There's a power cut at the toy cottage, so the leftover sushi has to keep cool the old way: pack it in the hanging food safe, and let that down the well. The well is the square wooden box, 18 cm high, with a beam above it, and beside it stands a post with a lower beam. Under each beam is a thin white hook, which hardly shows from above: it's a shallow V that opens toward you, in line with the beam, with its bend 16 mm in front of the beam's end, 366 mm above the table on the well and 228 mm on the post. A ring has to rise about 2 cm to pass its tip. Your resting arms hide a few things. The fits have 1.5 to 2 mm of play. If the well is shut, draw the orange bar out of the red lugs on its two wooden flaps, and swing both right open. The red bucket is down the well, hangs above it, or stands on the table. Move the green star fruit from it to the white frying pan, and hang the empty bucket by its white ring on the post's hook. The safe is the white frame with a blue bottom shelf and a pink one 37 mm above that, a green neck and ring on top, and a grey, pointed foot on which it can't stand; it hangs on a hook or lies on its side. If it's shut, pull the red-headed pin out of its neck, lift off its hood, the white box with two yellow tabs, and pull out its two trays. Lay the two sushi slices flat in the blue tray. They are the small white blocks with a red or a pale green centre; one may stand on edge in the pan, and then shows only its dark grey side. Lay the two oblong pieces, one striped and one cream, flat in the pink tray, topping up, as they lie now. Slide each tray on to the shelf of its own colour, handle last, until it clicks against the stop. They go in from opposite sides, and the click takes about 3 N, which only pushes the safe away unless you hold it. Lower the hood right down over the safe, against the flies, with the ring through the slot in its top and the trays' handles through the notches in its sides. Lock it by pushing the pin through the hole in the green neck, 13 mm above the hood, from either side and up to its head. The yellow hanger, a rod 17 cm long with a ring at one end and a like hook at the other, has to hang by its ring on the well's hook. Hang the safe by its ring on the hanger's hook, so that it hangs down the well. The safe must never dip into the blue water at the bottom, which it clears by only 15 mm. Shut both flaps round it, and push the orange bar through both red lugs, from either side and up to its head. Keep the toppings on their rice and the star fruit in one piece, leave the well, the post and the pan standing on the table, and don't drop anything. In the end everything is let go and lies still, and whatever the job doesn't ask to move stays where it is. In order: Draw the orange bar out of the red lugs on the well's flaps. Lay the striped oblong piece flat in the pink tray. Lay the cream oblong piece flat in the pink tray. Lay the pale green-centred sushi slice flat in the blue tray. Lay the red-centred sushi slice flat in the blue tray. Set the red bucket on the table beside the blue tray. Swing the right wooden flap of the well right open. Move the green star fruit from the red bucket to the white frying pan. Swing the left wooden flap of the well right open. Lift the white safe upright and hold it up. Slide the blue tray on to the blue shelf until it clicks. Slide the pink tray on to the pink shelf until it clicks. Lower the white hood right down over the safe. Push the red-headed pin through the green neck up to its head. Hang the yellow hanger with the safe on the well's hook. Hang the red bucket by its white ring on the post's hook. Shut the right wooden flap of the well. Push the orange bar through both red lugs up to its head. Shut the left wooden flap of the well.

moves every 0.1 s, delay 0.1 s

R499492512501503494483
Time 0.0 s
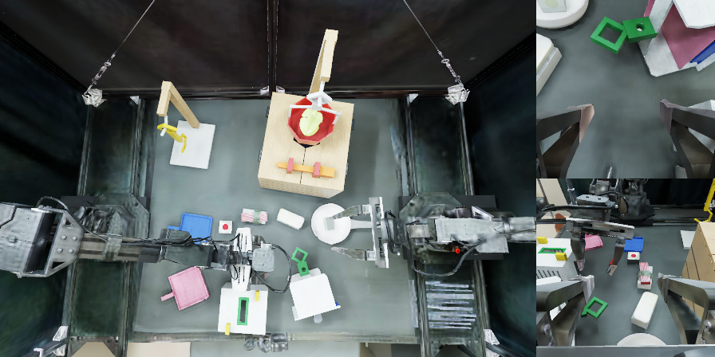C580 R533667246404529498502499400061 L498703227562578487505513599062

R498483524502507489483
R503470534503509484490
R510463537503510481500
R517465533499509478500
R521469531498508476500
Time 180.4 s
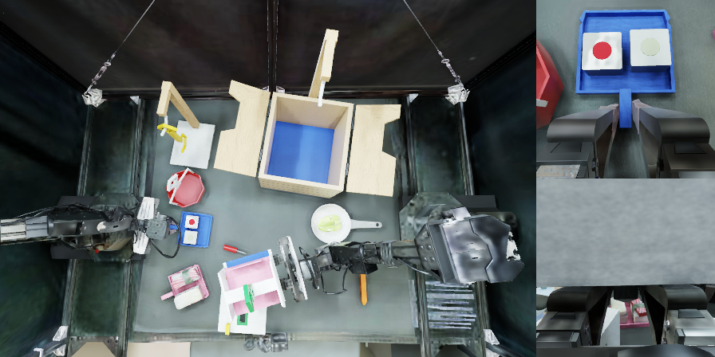C580 R486674217405482474526501404022 L427717249552585494512500599011

R500497501 L499500499500500500490
R500497501
R500497500
R500497500
R500497501
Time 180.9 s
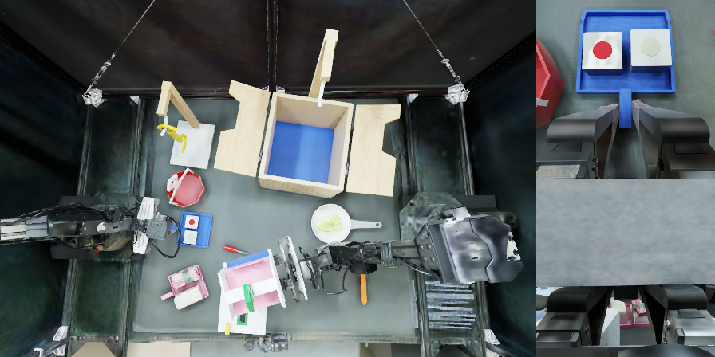C580 R486674217405482474526501404022 L427717249552585494512499599011

R500497501
R500497500
R500497500
R500497499
R500498500
R500498499
R500497500
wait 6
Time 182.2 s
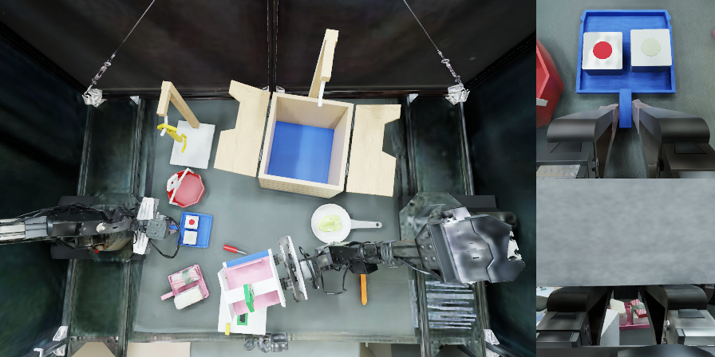C580 R486674217405482474526501403022 L427717249553585494512500599011

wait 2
L502489499499501499490
L502487501500500499490
L504477503
L506468505503502498490
L505463504503503498490
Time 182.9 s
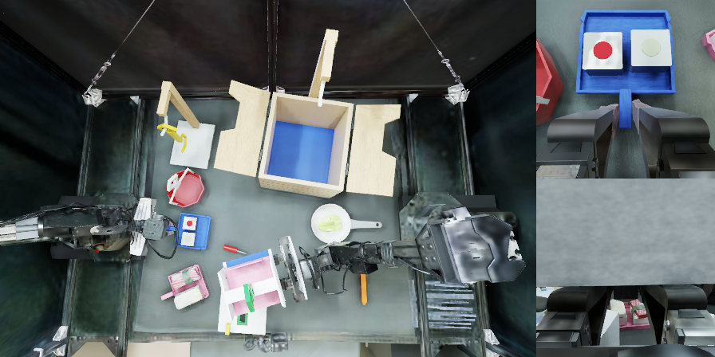C580 R486673217405482474526501403022 L427712248552585492512502599011

L504462504
L504460504
L505455503501501499490
L504451503
L504447503501501498490
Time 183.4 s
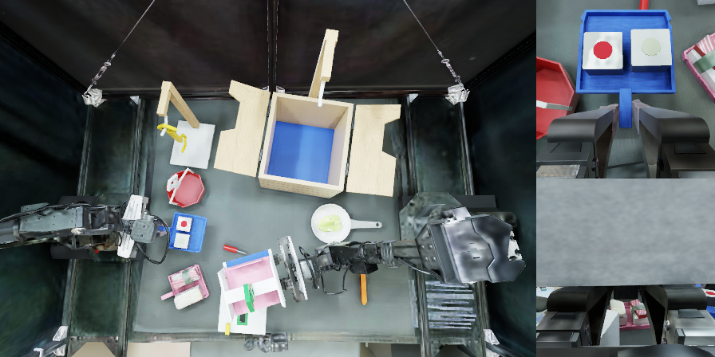C580 R486673217405482474526501403022 L427697248552585492516500599011

L504446502501502498490
L505444501500502499490
L504444501500502499490
L504440501500502499490
L504438501500502499490
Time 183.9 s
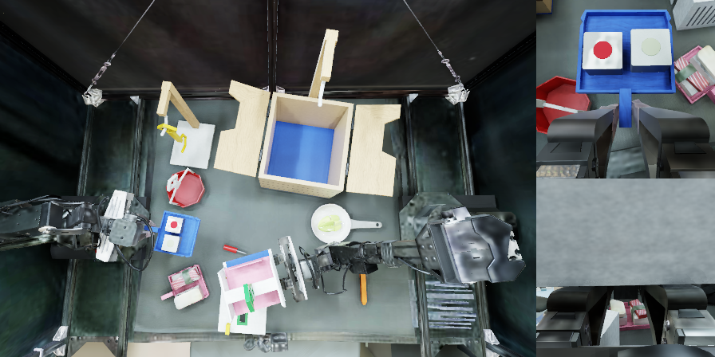C580 R486673217405482474526501403022 L427676248551585490520500598011

L504435501500503499490
L504434501
L504433502500502499490
L503434501500503499490
L503434502
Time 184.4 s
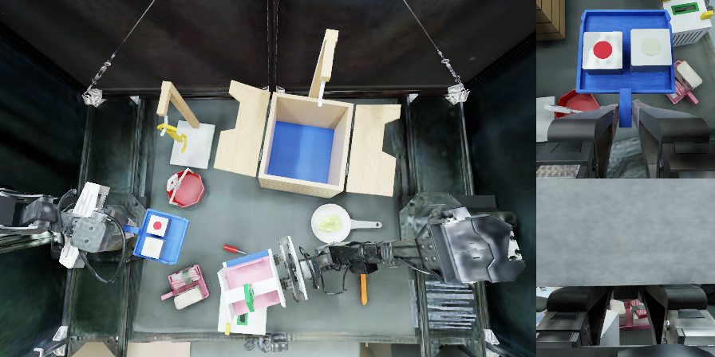C580 R486673217405482474526501403022 L427649248551585488524500597011

L504433502500502499490
L504434501500503499490
L504434501500504499490
L509437502500506499490
L514440503500509499490
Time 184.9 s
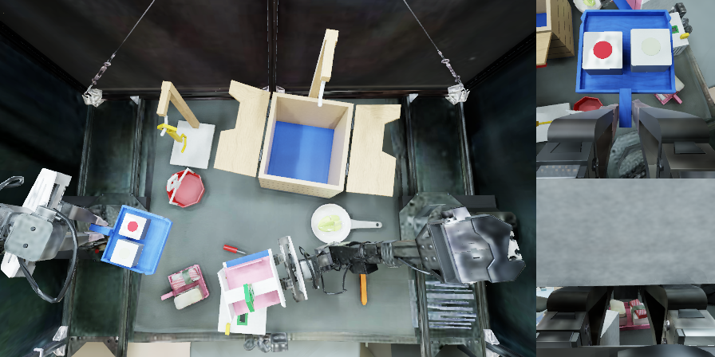C580 R486673217405482474526501403022 L428622248550586485529500596011

L524449505500515499490
L532456506500520499490
L537470509500523499490
L539480510500525498490
L537489511500525498490
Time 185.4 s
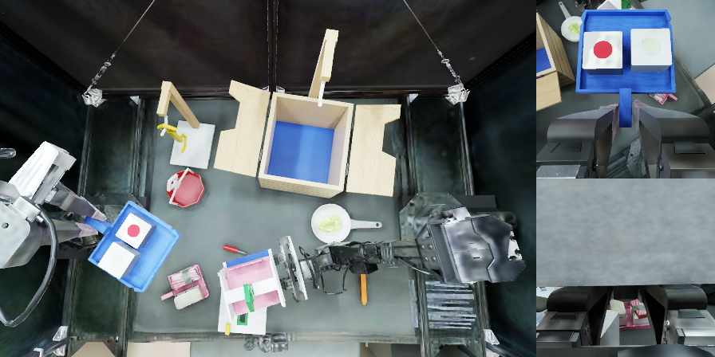C580 R486673217405482474526501403022 L438604250544586474551500586011

L536493512500525498490
L534500514500525498490
L533505516500524498490
L531517519500522498490
L530528520500521498490
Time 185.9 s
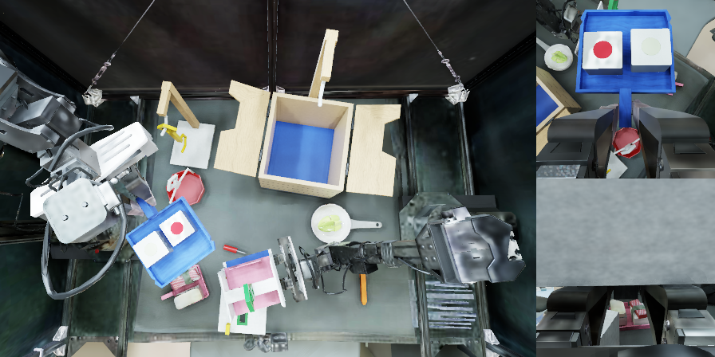C580 R486673217405482474526501403022 L455605255530586459581501559011

L524538518500516498490
L519545514500511498490
L515549511500506498490
L512551510500504498490
L512554510500504498490
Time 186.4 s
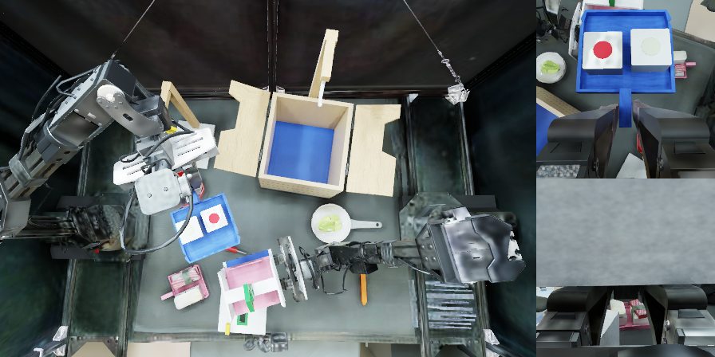C580 R486673217405482474526501403022 L466624262518586452593501537011

L512555510500504498490
L512554511500503498490
L512555510500503499490
L513551507500503499490
L513547502500504499490
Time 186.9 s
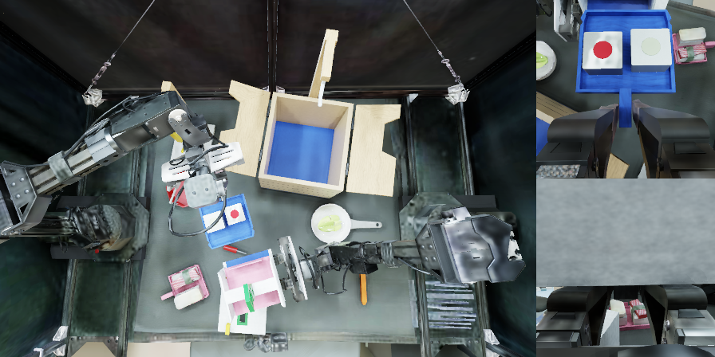C580 R486673217405482474526501403022 L472653266514586451596501529011

L511529492
L509513482500500499490
L506500484
L502496491
L500493497
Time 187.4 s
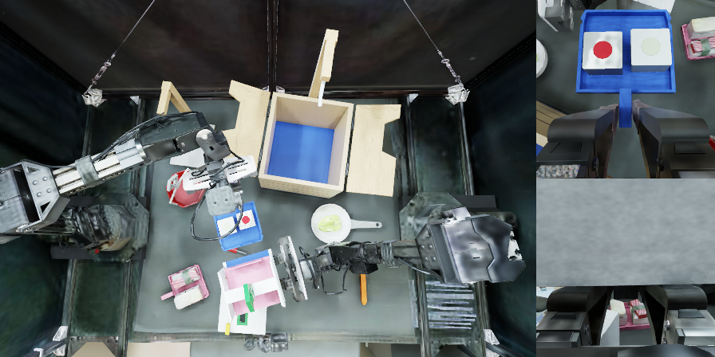C580 R486673217405482474526501403022 L476666264512586451596502527011

L500493499
L500492499
L500492500
L499492499
L500492499
L500492499
L500492499
L499492499
L500492499
L500492499
L500492499
L500492499
L501484498499499496490
L503476496499499494490
L503479497499499495490
L502485499500500496490
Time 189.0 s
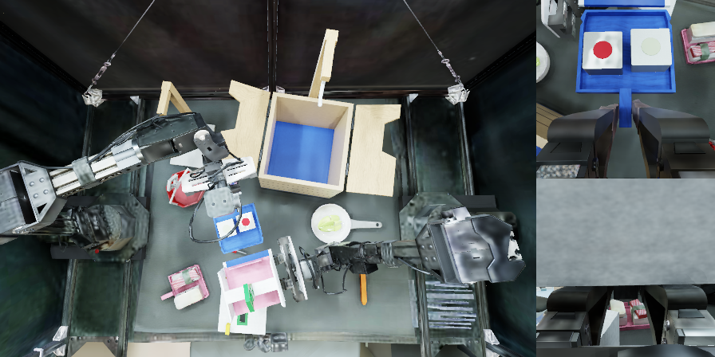C580 R486673217405482474526501403022 L477664262514586450596501528011

L502493501
L501496502501500499490
L501498502
L501502502501500500490
L501502502
L501502500
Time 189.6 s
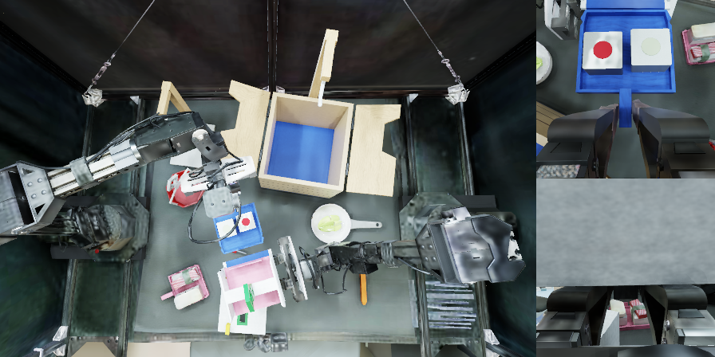C580 R486673217405482474526501403022 L477663263514586450596500528011

hold
hold
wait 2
L501499495
L502499491499501500490
L503498486
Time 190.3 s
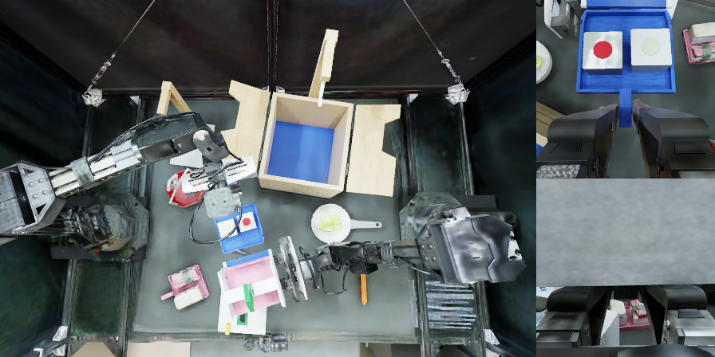C580 R486673217405482474526501403022 L477664262514586451596500528011

L504497483
L504497481499500499490
L505497479
L506498477
L507500474
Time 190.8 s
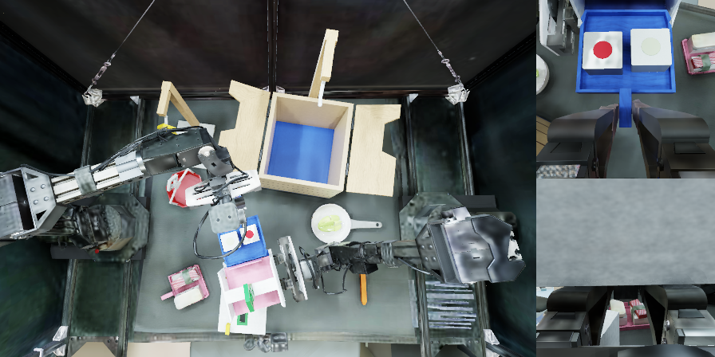C580 R486673217405482474526501403022 L479664256513585450596501527011

L507499471
L507497469
L509497469
L510497469
L510498472
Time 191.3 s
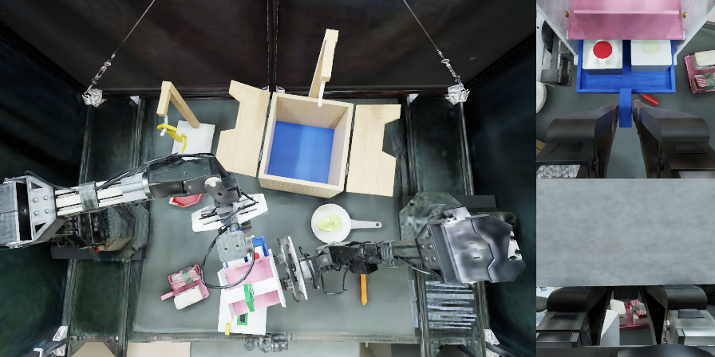C580 R486673217405482474526501403022 L483666242513586450596501527011

L509498476
L508498480
L507498482
L507498484
R499500502 L507499482500500500490
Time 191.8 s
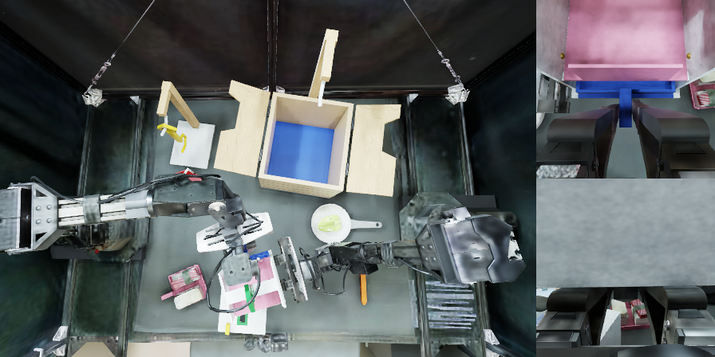C580 R487673217405482473527501404022 L485666234514585450596500528011

R499500504 L506499482
R499500507 L507500483
R498500511 L505499491
R497500513499503500490 L503499496
R496500514499504500490 L502498500
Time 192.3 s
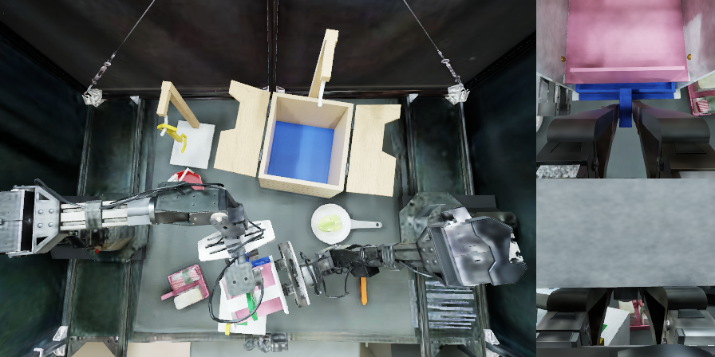C580 R487673214406482471530501404022 L486666230513586450596501528011

R497500513499503500490 L502498501
R496499514499504500490 L501498504
R497500513499503500490 L500499505
R497500513500503500490 L499499507
R497500511 L499499507
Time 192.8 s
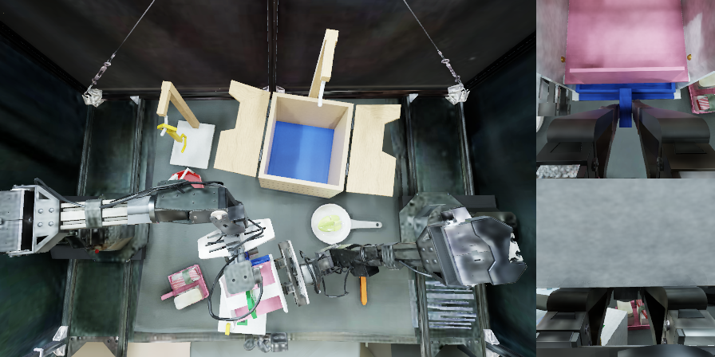C580 R487673214406482472529501404022 L486666231513586450596501528011

R498500509 L499499505
R499500508 L499499503
R498500507 L499498502
R498499507 L499499502
R498500507 L499499502
R498500507
R498500507 L500499502
R499500506 L500499502
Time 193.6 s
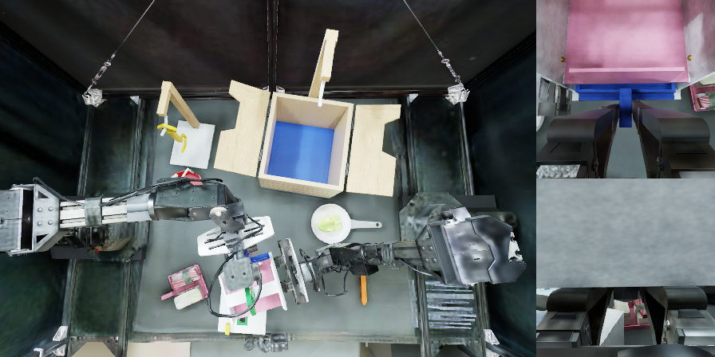C580 R487673216405482473528501404022 L486666232514586450596501527011

R499500505
R499500504
R499499505
R499499504
R499500504
R499499503
R499499504
R500500503
R499500503
R500500503
R499499503
hold
R500501503
hold
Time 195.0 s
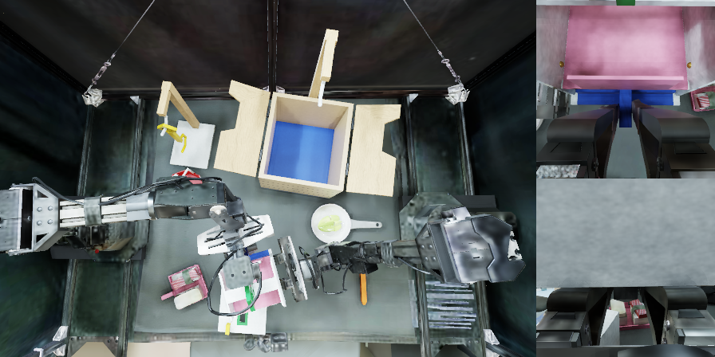C580 R486673218405482474526501403022 L486666233514586450596501528011

R500500498
R500500497
R501500497
R501500498
R501501498
R500501497
R500500497
R501500498
R500500497
R500501497
R500499497
R500500497 L501500495
R501501498 L503500489
L504502485
L504502482
R499500502 L505502481
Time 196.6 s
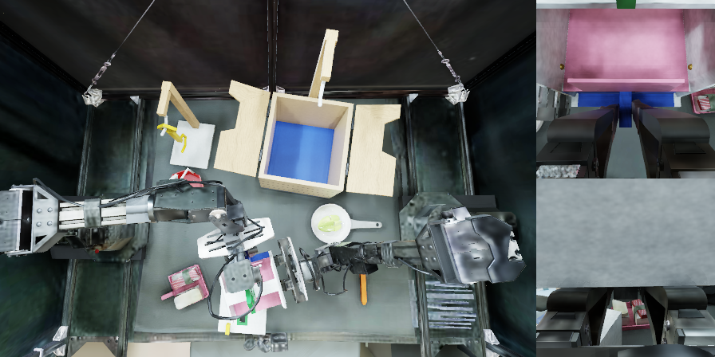C580 R487673216406482473528501404022 L486666231514586451596500529011

R499499505 L505502479
R498499508 L504502484
R498500509 L504502489
R497500511499503500490 L502502495
R497500511499503499490 L501502500
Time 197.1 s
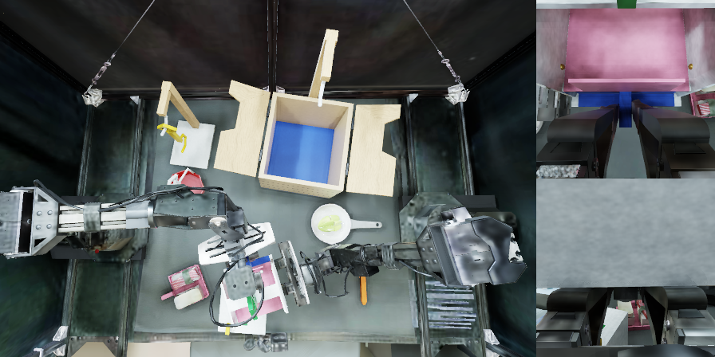C580 R487673214406482471529502404022 L487666229515586451595501530011

R497500511499503499490 L500502503
R497500511499503500490
R498500509 L500501502
R499500507 L500500504
R498500506 L499500506
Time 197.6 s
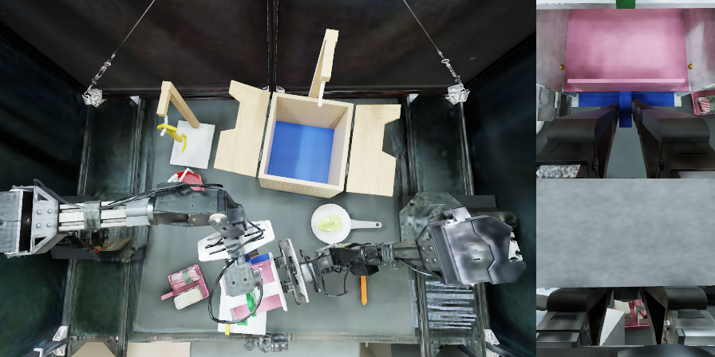C580 R487673216406482473528501404022 L486666230514586451596500528011

R499500505 L498500507
R499501503 L498501506
R499501502 L499501505
L499500503
L499500502
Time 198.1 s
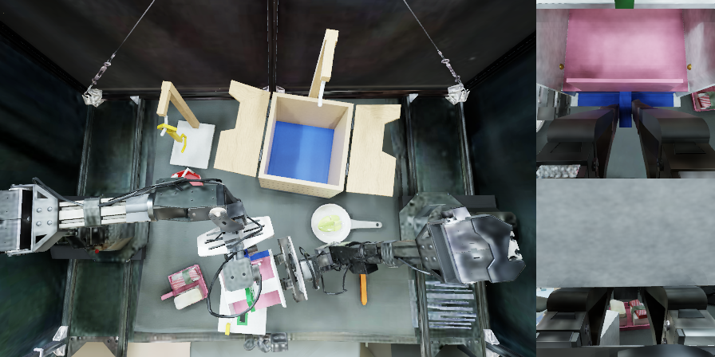C580 R486673217405482474526501403022 L486666232514586451596500527011

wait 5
L499501502
L499502501
R500501498
R501501498
hold
hold
R501499498500499499490 L500500500500500500520
R502499496 L500500500500500500520
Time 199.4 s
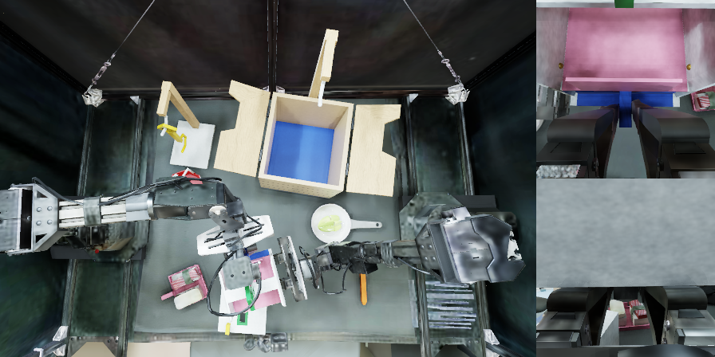C580 R486673218405482475526501403022 L486666233514586450596500528012

R502499496 L500500500500500500516
R502497495
R503497495 L499490507
R502496494 L498481512501499500500
R502497495 L494467515502500499500
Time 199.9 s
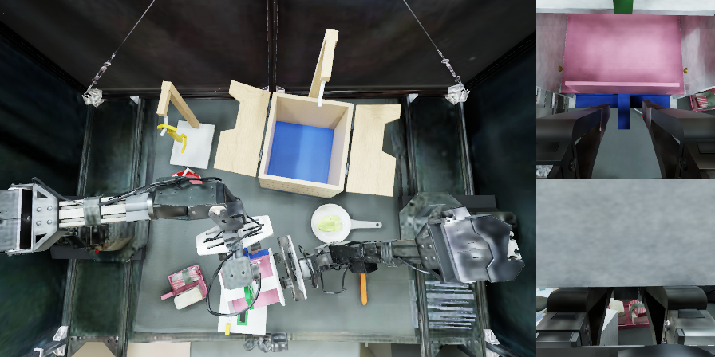C580 R486674218405482475525500403022 L485666232513585450596501527030

R502497495 L490460515
R503496495 L482459506503502500500
R502496495 L475461498503504501500
R503498494 L471462494504505501500
R502497495 L468462492504506501500
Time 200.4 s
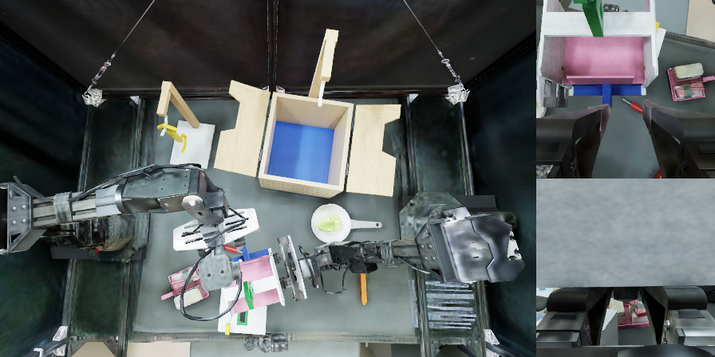C580 R486674218405482475525500403022 L477650235510587452597502524030

R502496496 L464463492505506501500
R502498496 L461464493506506501500
R500497499500500500490 L455466492508508501500
R500500501500501500490 L450468490510510501500
R496502515500508500490 L445475486513515501500
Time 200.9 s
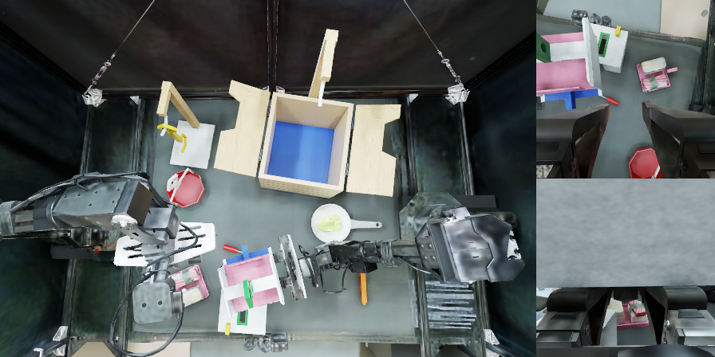C580 R486674219405483476525500403022 L458634231503591458599503514030

R491505529501514500490 L442481483516519501500
R490508540500519500490 L446489482517521501500
R491510545500521500490 L451495483518523500500
R494510546500521499490 L457500486518523499500
R497510545500521499490 L461503487518523498500
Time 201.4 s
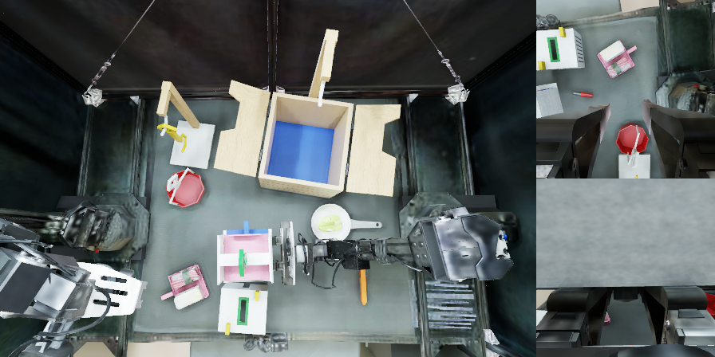C580 R482677235402483500500500400022 L433627222494598480598503483030

R500509538500519499490 L466504492517523496500
R501507533500516500490 L470504495516524495500
R501504516501508500490 L475504498516524492500
R500502505501503500490 L480506498516524491500
R500500498 L486512492515523489500
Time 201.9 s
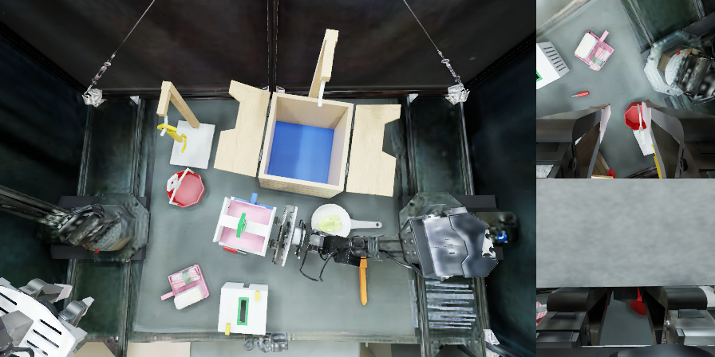C580 R482680251404483524475499403022 L418627219498600502587502451030

R500500495 L491517488514522487500
R499500494 L502532476513519487500
R499500494 L510544467512517487500
R499500494 L517553463509512489500
R500501494 L521558463507508491500
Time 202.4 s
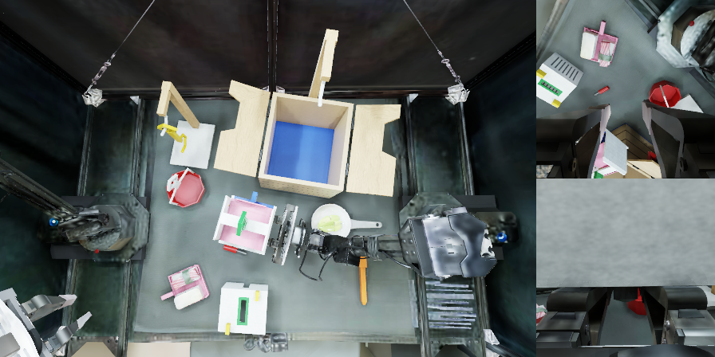C580 R482680251405483526474499403022 L414638211521596517564500423030

R500500494 L521561467505506493500
R500500494 L519564470504505494500
R499500494 L515567475503506495500
R500500494 L513569479503507496500
R500500494 L509570486503508497500
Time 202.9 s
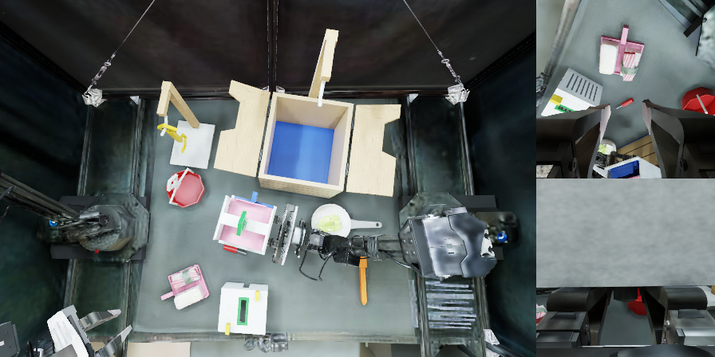C580 R482680252405483526474499403022 L421665198530594518556498417030

R500500493 L506571490503508497500
R500500494 L501572497503509499500
R500500494 L498572502503509500500
R500500493 L495563506502509501500
R499499494 L493554507501508501500
